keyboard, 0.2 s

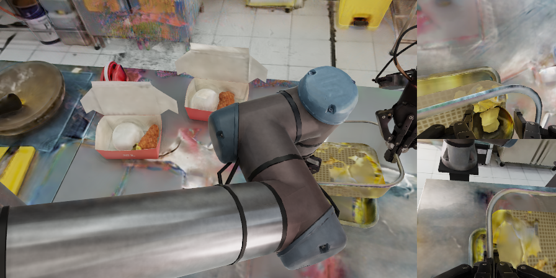R 326 586 320, -30 82 -48, -94 -17 30, 4. L 90 615 318, -12 98 17, -92 -17 35, 56. Camera 769, -8 83 55, 100 9 0

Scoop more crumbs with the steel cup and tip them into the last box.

R> d2 r5 w6 k6 j1 x4 L> d1 r10 w5 k6 j1 x39
